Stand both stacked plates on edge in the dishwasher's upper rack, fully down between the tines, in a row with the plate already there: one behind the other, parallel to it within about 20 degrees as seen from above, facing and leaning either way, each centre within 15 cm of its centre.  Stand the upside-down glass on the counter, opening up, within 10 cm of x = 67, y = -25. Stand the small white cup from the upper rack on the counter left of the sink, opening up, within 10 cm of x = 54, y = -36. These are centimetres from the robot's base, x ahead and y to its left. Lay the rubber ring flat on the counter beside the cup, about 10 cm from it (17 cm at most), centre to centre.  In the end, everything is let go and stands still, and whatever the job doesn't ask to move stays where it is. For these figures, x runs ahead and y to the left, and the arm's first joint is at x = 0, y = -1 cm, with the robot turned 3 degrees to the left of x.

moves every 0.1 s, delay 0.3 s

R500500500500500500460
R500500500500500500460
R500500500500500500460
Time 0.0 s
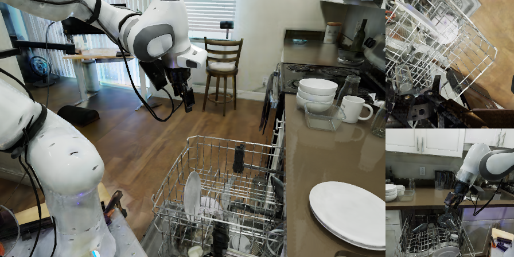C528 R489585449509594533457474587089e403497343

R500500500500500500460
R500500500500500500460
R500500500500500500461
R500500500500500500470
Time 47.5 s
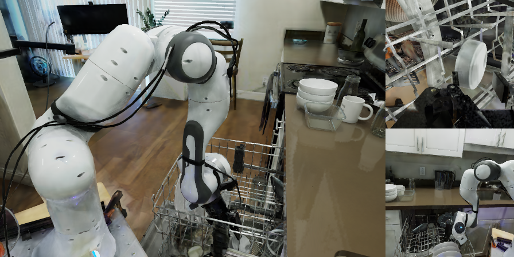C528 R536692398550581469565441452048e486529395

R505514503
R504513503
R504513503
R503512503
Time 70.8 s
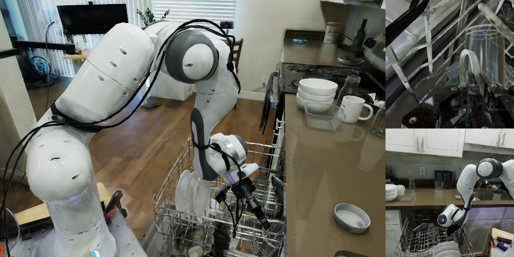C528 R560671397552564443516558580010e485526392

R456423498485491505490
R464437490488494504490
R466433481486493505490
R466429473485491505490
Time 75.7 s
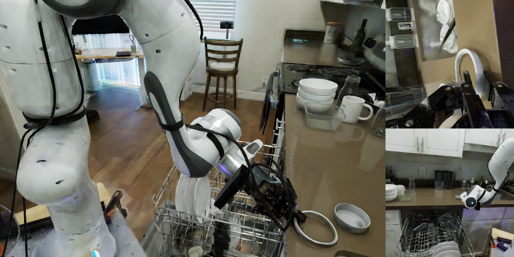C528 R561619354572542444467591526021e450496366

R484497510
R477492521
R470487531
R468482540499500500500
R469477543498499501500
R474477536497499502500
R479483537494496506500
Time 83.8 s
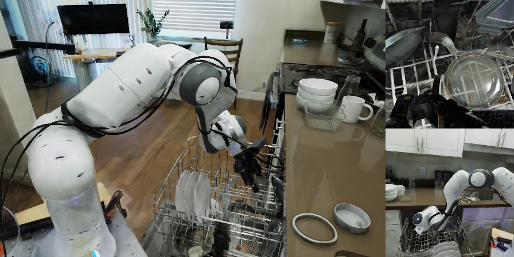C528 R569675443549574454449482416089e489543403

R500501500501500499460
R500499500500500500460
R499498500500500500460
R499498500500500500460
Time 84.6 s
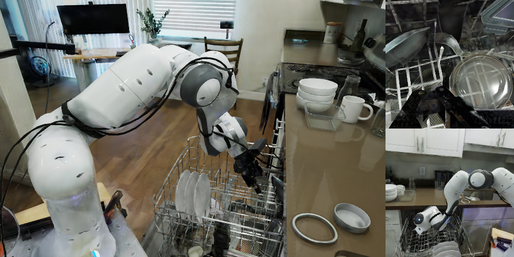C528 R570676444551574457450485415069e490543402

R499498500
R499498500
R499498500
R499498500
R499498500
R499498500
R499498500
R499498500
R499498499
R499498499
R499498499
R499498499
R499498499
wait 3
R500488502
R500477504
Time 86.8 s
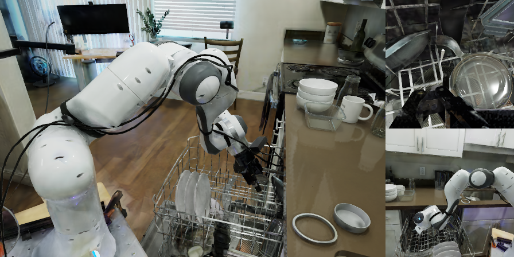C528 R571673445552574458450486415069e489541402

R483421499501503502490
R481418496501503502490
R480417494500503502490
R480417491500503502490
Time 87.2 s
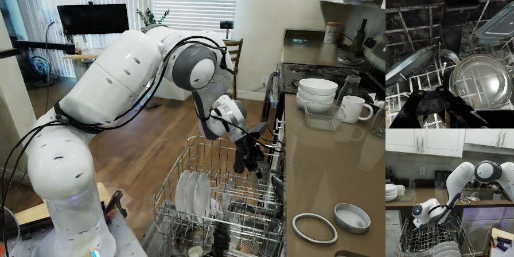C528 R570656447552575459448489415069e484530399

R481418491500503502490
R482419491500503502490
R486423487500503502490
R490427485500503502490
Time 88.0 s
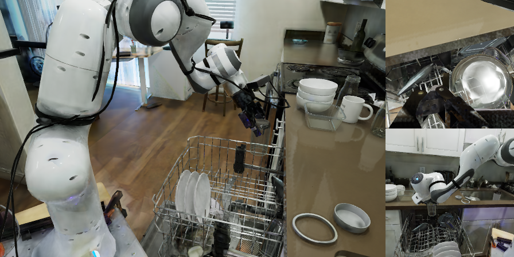C528 R562609447550576460442496419069e465506387

R520480467501501503490
R524488468502501503490
R527492469502500502490
R531494467503500502490
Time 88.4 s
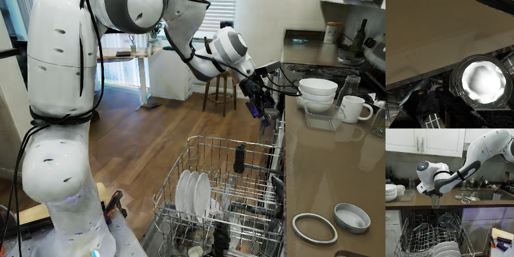C528 R566596437549577459438497421069e459501381

R525495475502499502490
R526496474502499502490
R527497473503499502490
R531497469503500502490
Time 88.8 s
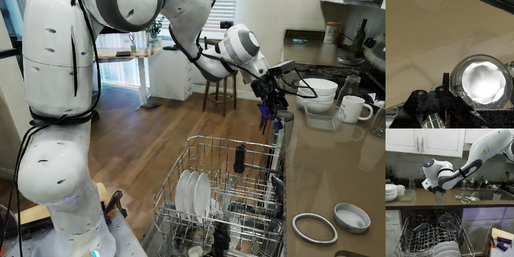C528 R573593426548577458436498423069e459500378

R533502468503500502490
R531507470
R529511477502498502490
R521511489501498502490
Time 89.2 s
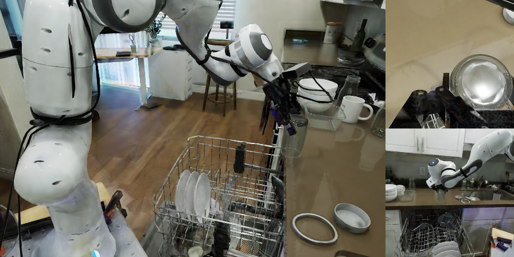C528 R580593417548578459435500424069e460500375

R519514494501497502490
R518514497500497502490
R519514496500497501490
R519513495500497501490
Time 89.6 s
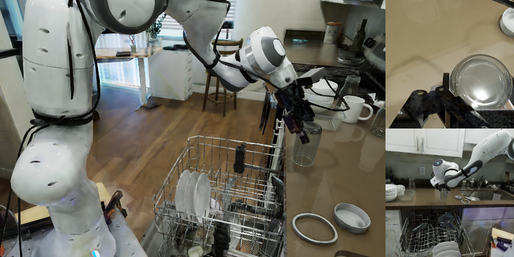C528 R586595409547579460434501425069e462501373

R520512495
R518510497
R517510499
R515510501
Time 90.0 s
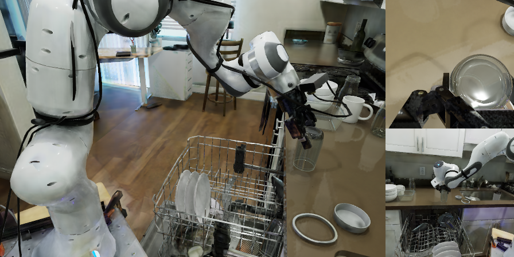C528 R587598407546579460434501425069e464502373

R515511502
R514509502
R514507502
R514505501
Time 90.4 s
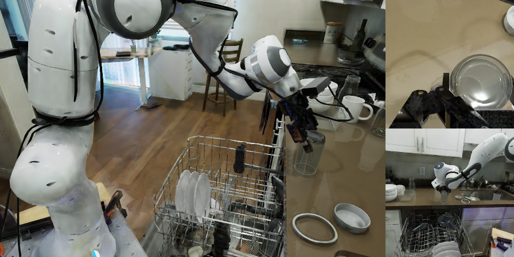C528 R588600406546580460434500425069e465502373

R514503502
R514503502
R513502502
R513502502
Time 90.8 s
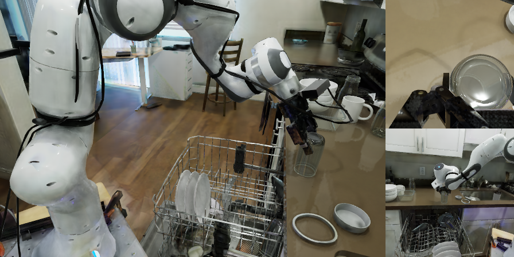C528 R588602406546580460435500424069e466503373

R511502502
R508501502
R504500501
hold
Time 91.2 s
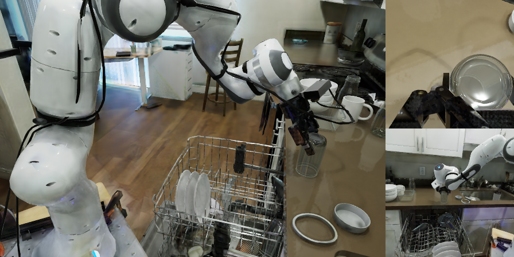C528 R590602406547579461435500424069e467503373

hold
R498500500
R498500500
R498500500
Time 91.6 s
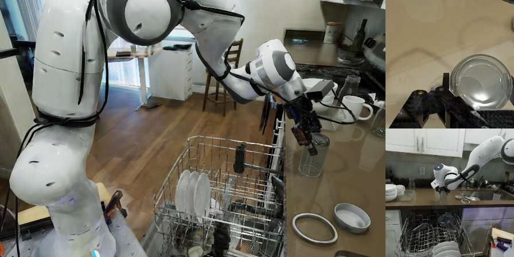C528 R592603406547579461436501424069e469504373

R498500500
R498500500
R498500500
R498500500
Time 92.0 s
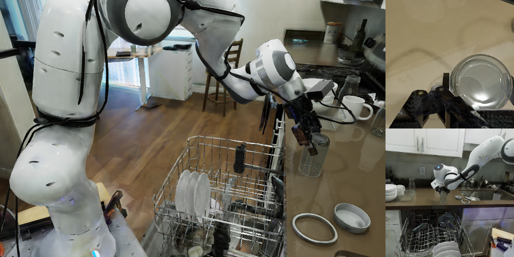C528 R592603406547579461436500423069e469504373

R498500500
R498500500
R498500500
R498500500
R498500500
R498500500
R498500500
R498500500499500500514
R498500500499500500514
R498501499495501494514
R499503498490501489508
R499505497486501483500
R499508497485501481500
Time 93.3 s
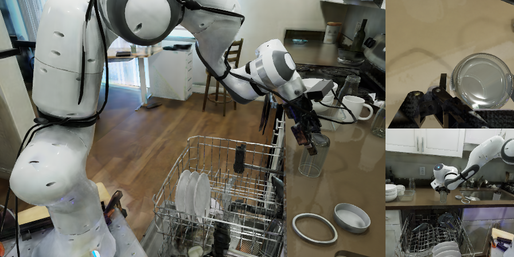C528 R592602407547579461436500423079e468505373

R501510497485502480500
R503510497485502479500
R504509497485502478500
R505509498486501478500
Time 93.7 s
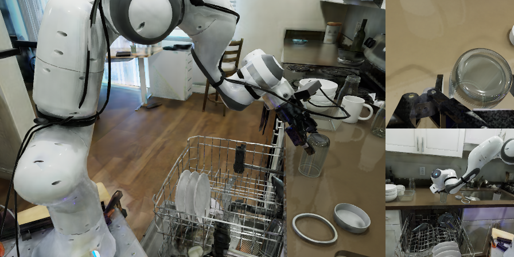C528 R592603406558565451437498422083e468505376

R505509498486500478500
R505509498486500478500
R505509499486500478500
R505509500486500478500
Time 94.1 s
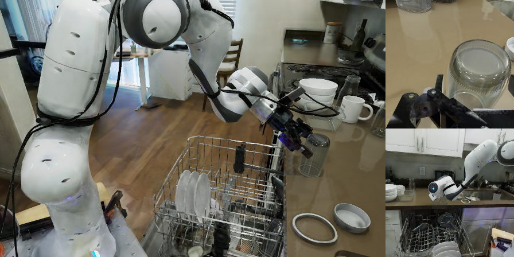C528 R592604406568544442436497423083e470508382

R506509501487499479500
R507509501488499481500
R508507502491499485500
R509505503494499488500
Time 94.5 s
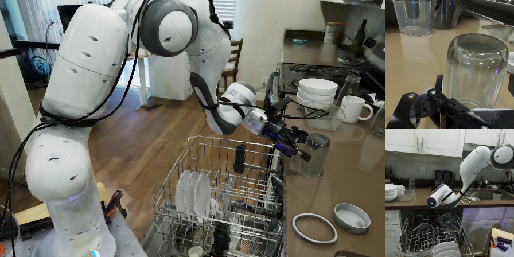C528 R591606405574520436435497424083e474513388

R509503504497499492500
R509501503500499494500
R508501503501499495500
R508501503501499496500
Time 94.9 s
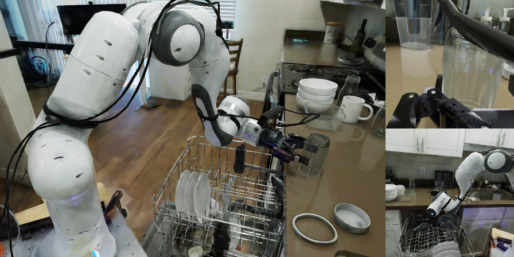C528 R591607404576504435435497424083e477518393

R507502503501499496500
R506503502501499497500
R504503502500499498460
R502502501500500499460
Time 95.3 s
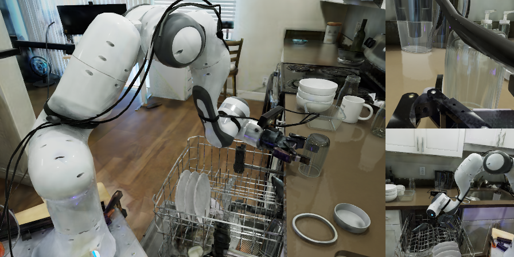C528 R592607405576501435435498424083e478520394

R500500501500500500460
R500499500500500500460
R499491500500500500460
R499484500500500500460
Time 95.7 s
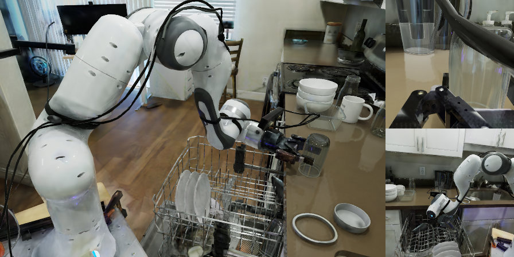C528 R593608405577500436436500423069e479521395

R499477500500500500460
R499470499
R498472498517500487490
R497477498534500473490
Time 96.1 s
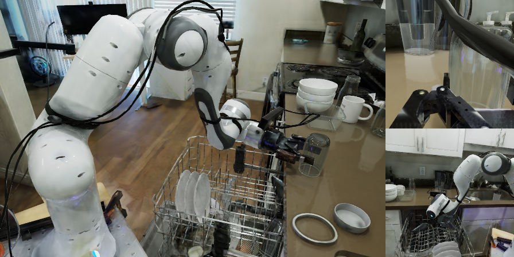C528 R594607406577500436436500423068e479521395

R496484497548500462490
R495490496555499457490
R494493496558499454490
R494493496559499453490
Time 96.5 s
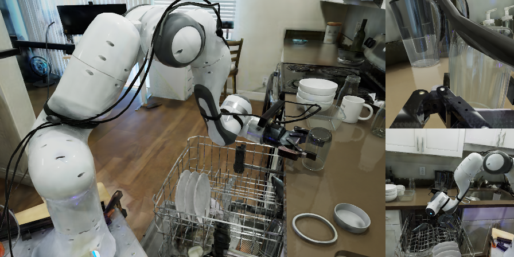C528 R595602406577499436438525426068e478519394

R494493496559500453490
R494492496559500452490
R495492496559500452490
R495492496559500452490
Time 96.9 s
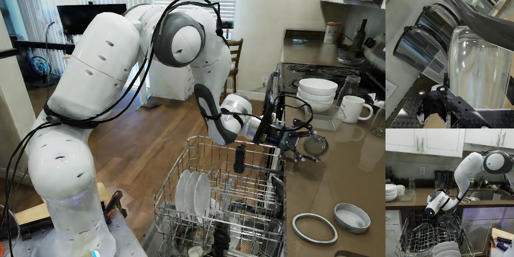C528 R595602406577499436466584458068e478519394

R495492496559500452490
R496492496558500452490
R496492496558499452490
R496492496558499452490
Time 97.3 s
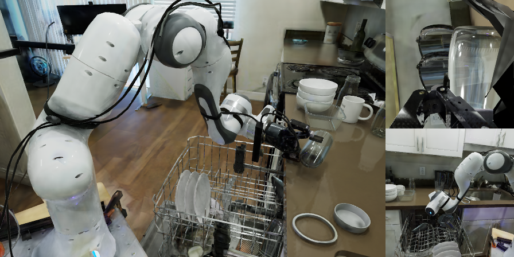C528 R594602406576500435515598517068e478519393

R496492496558499452490
R495493496558500452490
R495499497540500467490
R495504497523500481490
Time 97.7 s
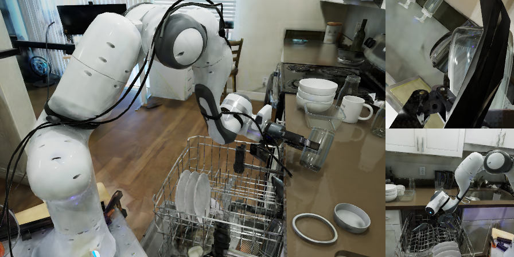C528 R594602406576500435555553565068e479519392

R495507497509499492490
R495508497503499497490
R496507497
R496506497
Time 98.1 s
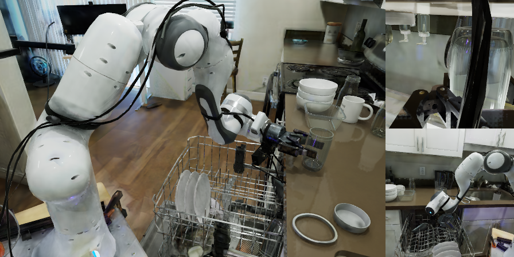C528 R594603406576501435565503576068e479519391

R497503497
R497503497
R497506498
R497506498
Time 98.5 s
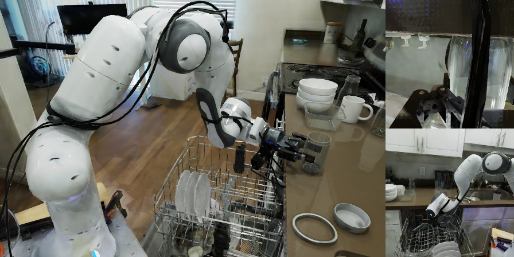C528 R594606406577500436564499577068e481521392

R497506498
R497506498
R497506498
R497506498
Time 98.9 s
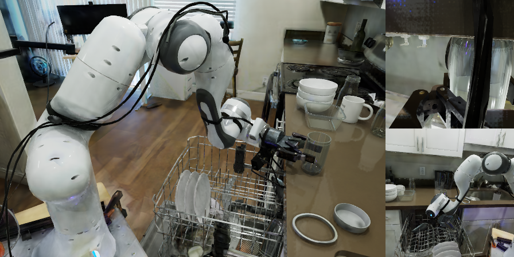C528 R594606406577499436564499577068e481521392

R497506498
R497506498
R497506498
R497506498
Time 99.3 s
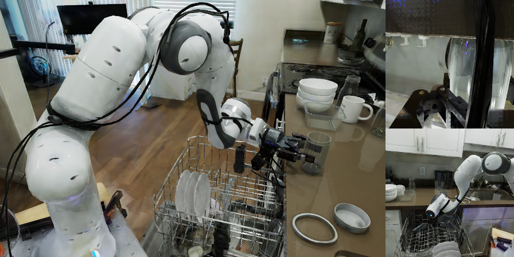C528 R594606406577499436564499577068e481521392

R497506498500500502521
R497506498500500502521
R497505498500500502521
R498503498500500502514
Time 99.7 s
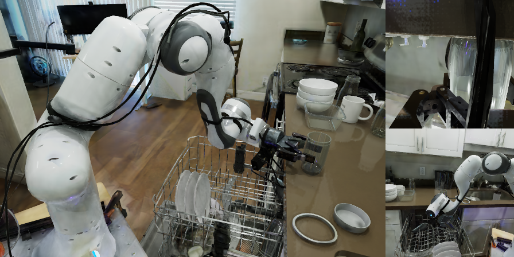C528 R594606406577499436564499577068e481521391

R491497507
R483494515
R472493523
R464492526
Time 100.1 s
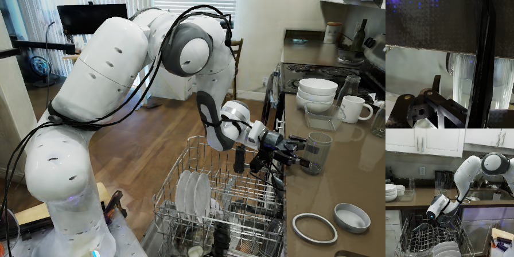C528 R593609405577500436564500577089e482522391

R460482528
R459472527
R463464522
R467459517
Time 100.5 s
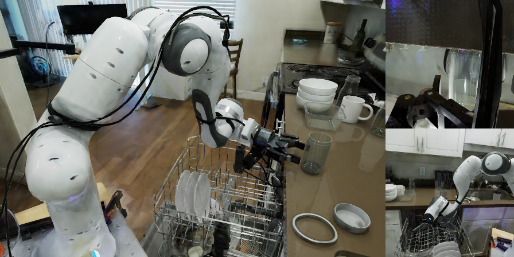C528 R587610412578502437563501578089e481522393

R475463509
R481469504
R487478499
R491484497498502500500
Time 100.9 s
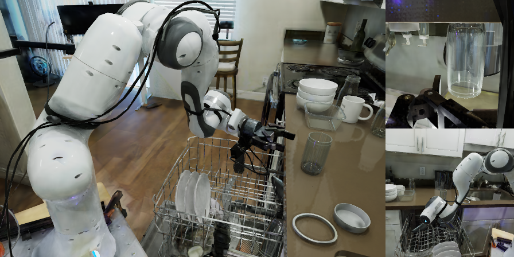C528 R578604421578501437563499578089e476519395

R493488496498502500500
R493489496498502500500
R494489497
R494489497
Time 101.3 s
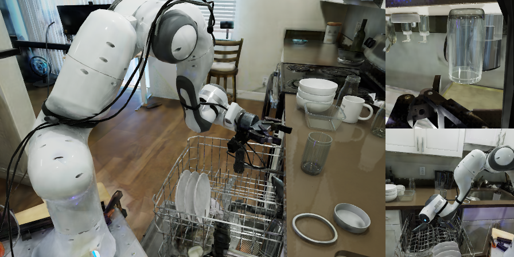C528 R576601422578501437563498578089e474516395

R495490498
R496492499
R498495499
R500498498
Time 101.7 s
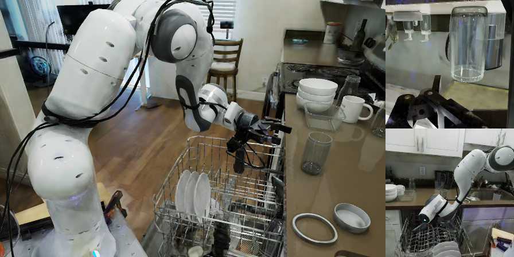C528 R575600422577501436564499577089e473516395

hold
R501502499
R501502500
R501502502
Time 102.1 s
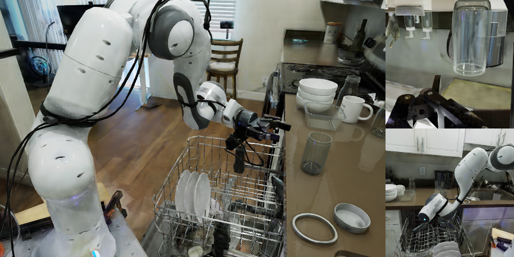C528 R574597421577500436564500577089e472515395

R501502502
R501502502
R501502501
R502502501
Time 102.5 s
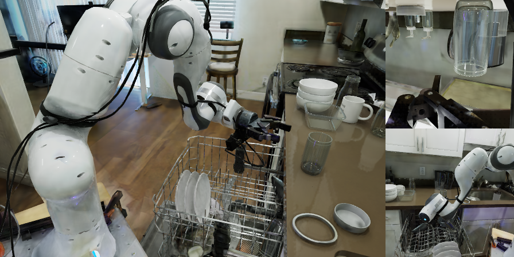C528 R574597421576500435565500576089e472515395

R502502501
R502502501
R502501501
R502501501
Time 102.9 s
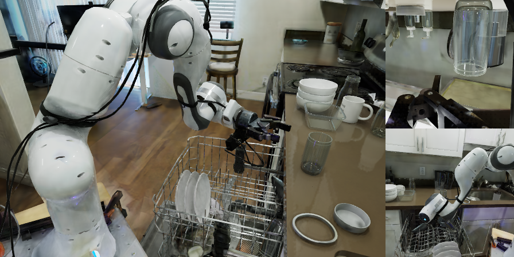C528 R574597421576500436564500576089e471515395

R502502501
R502502501
R502501501
R502501501
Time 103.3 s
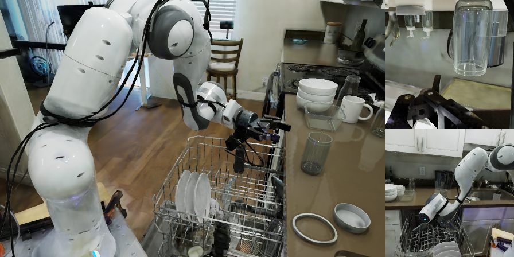C528 R574597421576500436564500576089e471515395

hold
hold
hold
hold
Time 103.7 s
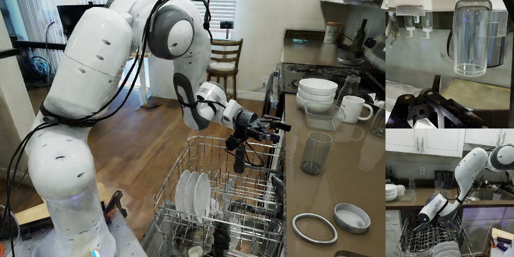C528 R574598421577500436564500577089e471515395

done
